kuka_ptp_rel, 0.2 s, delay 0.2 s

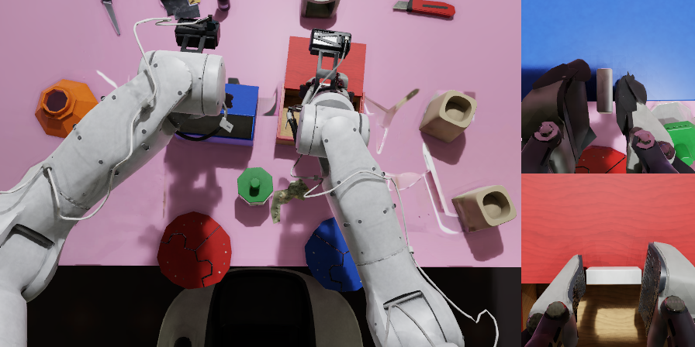R joints -59 -91 66 -76 -87 30 59, 564 -117 73, 64 -7 -77, -11 -99 0, 38. L joints 31 -71 -34 -81 45 43 -87, 497 102 142, 24 -2 -97, -6 -100 0, 15. Camera 229 3 925, 17 0 -98, 2 -100 0

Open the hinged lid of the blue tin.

R: GRIP(30.3)
L: PTP_REL {A1 0.34, A2 0.31, A3 0.09, A4 -0.78, A5 0.11, A6 0.26, A7 0.21}
L: GRIP(29.6)
